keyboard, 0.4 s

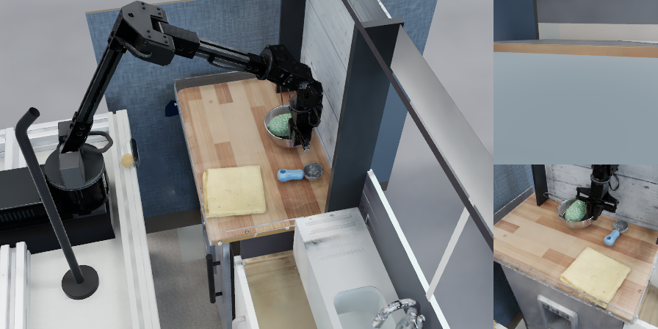R 92 776 760, -1 100 10, 24 10 -97, 6. Camera 814, 0 75 67, 100 0 0

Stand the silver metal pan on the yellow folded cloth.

> a43 r8 s48 q2 x6
